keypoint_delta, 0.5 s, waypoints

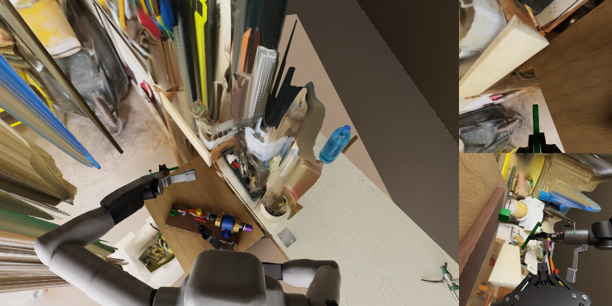R -125 1134 264, -73 -12 67, -13 -94 -31, 0. L -273 1106 495, -1 78 62, 17 61 -77, 11. Camera 1202, 1 88 47, 100 -1 0

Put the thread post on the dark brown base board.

R500500500500500501500500501 L487486461488478527506489509
